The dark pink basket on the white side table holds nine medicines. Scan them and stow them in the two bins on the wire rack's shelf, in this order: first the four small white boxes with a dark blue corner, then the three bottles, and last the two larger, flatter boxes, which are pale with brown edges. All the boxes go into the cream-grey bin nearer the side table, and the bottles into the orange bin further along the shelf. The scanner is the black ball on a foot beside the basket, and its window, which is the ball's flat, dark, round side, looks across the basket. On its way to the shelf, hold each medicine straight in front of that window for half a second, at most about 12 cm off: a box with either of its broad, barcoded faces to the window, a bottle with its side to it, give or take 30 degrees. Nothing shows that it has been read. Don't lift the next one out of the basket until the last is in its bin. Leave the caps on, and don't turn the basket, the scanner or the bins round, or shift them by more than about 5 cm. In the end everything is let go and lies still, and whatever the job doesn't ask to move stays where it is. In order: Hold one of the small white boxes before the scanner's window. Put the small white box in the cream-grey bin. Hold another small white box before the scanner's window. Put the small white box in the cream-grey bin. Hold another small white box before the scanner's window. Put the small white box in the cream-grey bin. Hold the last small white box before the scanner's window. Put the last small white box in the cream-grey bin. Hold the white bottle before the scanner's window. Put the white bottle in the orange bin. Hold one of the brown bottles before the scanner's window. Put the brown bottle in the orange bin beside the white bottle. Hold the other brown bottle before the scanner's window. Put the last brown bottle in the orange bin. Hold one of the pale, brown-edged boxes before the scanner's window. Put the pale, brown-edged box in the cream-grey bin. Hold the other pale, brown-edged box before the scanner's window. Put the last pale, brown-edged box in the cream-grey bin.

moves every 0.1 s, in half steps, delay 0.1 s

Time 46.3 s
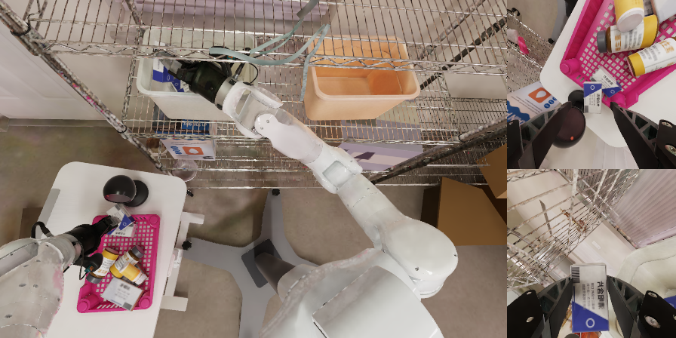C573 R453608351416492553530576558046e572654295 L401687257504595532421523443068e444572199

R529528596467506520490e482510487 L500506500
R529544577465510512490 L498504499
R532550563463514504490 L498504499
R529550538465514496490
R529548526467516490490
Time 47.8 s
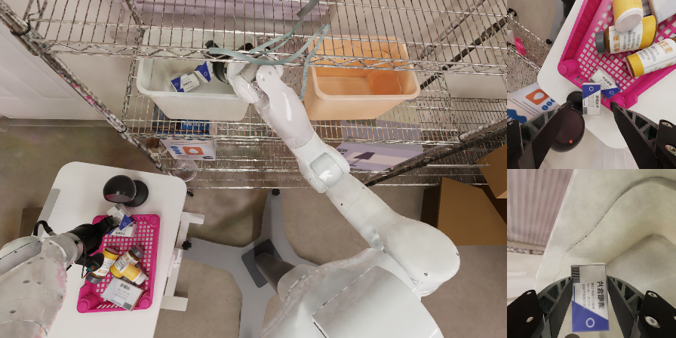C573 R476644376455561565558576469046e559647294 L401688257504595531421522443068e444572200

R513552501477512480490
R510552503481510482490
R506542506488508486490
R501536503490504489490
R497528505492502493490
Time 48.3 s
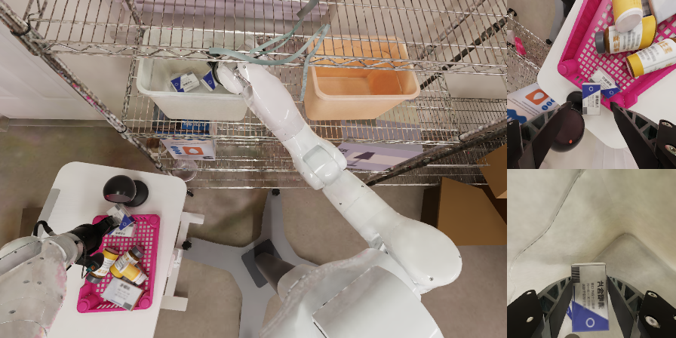C573 R479657377472577557565559452046e553639295 L401688256504595531421522443068e444572200

R496526507496502495490
R493520508
R493516508498500499490
R494506506498500499523
R495502501500500500523
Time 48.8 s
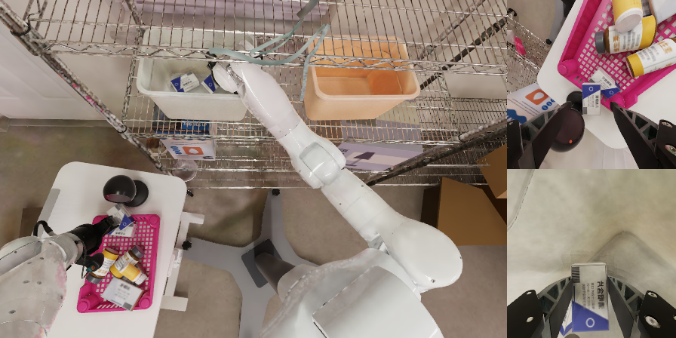C573 R479663379476580554566555448046e551636295 L401688256504595531421522443068e444572200

R494498499502498501519
R495498497
R497500498
hold
hold
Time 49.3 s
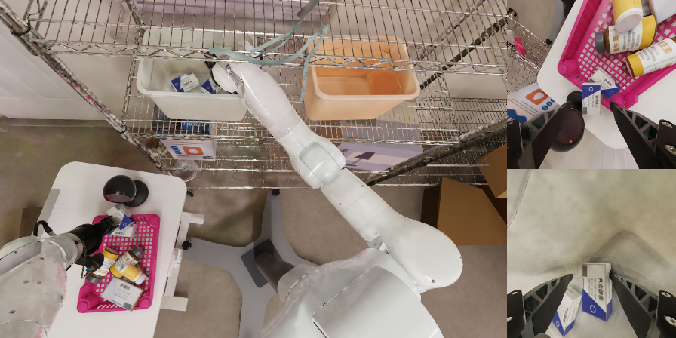C573 R479662379476580555566555449066e551636295 L401688256504595531421522443068e445572201

R496498500
R496498500
hold
R497498498
R497498498
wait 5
R500494496 L501502505497500505500
R502488492 L502506508492498509500
R503464488506498506500 L508532518488496512500
R504446486512494512500 L508554526487496513500
R496434495522488518500 L511560521491498507500
R489430503527484521500 L505554515
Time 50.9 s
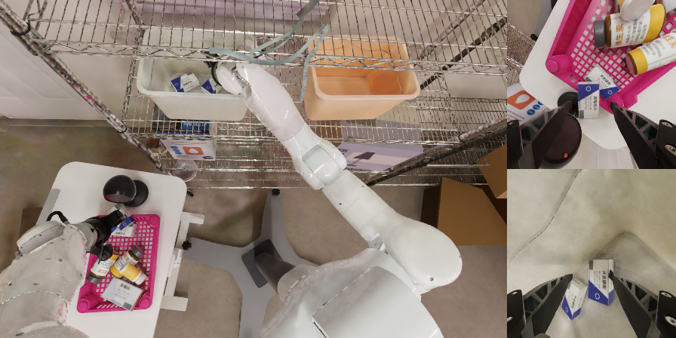C573 R478654376469575558565561455066e554640295 L400695260493597524421509439068e446574208

R484438504529484522500 L497542510
R480442507531482523500 L498534511
R479450504530482520500 L498528511
R479450504529482517500 L500526507
R475448495530480516500 L499520506
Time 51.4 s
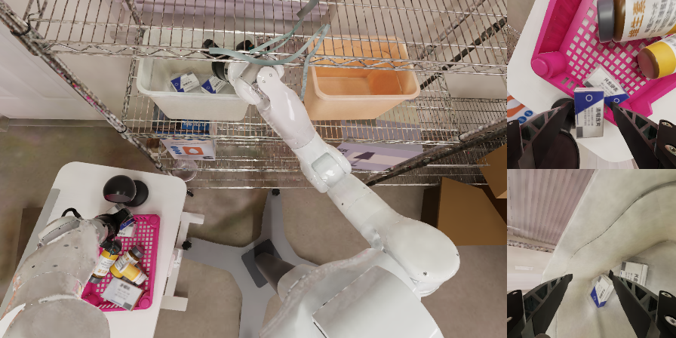C573 R473639377447550568556581484066e562649294 L400705262493597523421509439068e444581213

R474448489530480516500 L499514506
R471446474532478512500 L501508505503502499460
R470444464532476509500 L501504505503502499460
R469444447530476504500 L502502501501500498460
R469444435530478501500 L504502500500500500460
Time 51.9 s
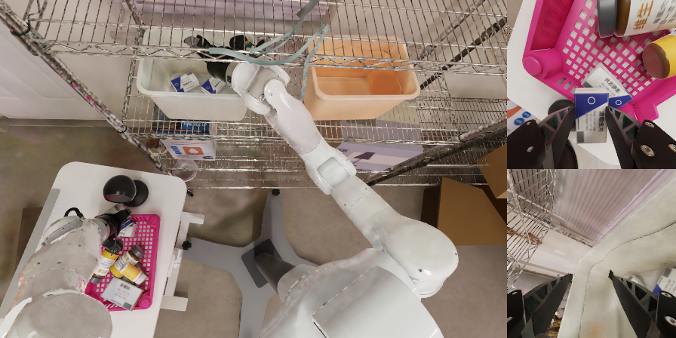C573 R464624369427522565546586522066e567653294 L399707263493597524421509440043e443583214

R474458443522482499500 L504502500500500500460
R484474460514488499500 L504502500500500500460
R496486484507496500500e496506495
R500496496e494506494
hold
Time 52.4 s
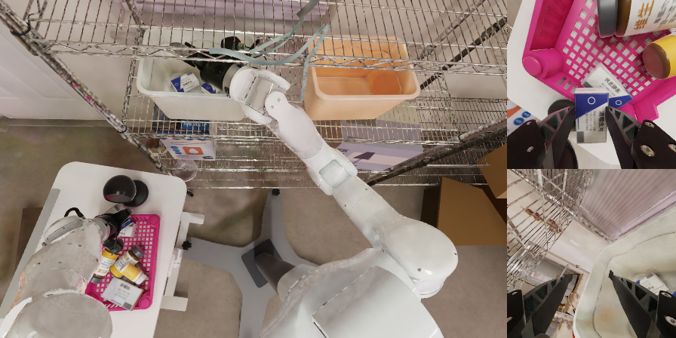C573 R460618360421515559543583536066e568654294 L399707263493597524421509439043e443583214

R502500504
R502498504
R502498504
R502498504
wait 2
R497494489503496499500 L504492500
R492488474507494500500 L504482500
R484476441514486499500 L499458497503500499490
R476472419518480497500 L497442494505500499490
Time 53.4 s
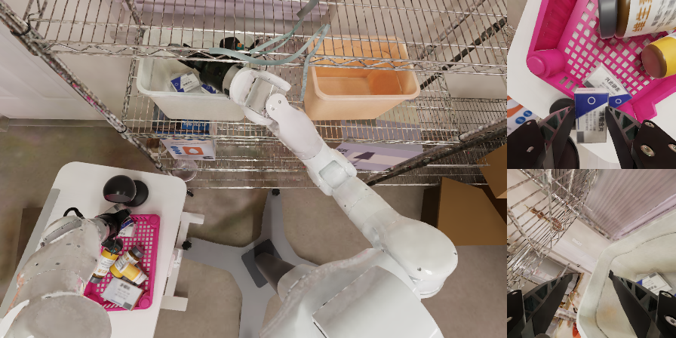C573 R458615355418513556542580542066e569655293 L400704263493597524421509439043e443581210

R475478404520478498500 L489452475521500501490
R475486397521476501500 L483468458534498502490
R479510390520472505492 L490488446539498500490
R485524389517470510492e531550467 L497492454544502500490
R490554392513470513495e542560457 L515490467546506501490
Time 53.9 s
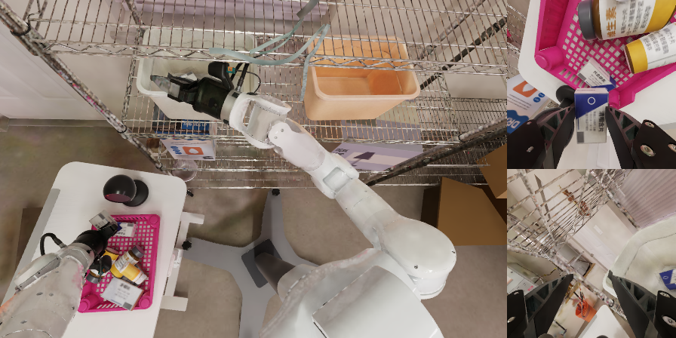C573 R453613331409503540530572562062e573659291 L396696256490587548420522444043e441577195

R491564393511468516500 L527484481546508501490
R495582399509470512500 L538480506546510501490
R495584402508472510500 L538482518546510501490
R492588404507474504500 L534486525541510501490
R489588405507476500500 L528492524535508500490e485548470
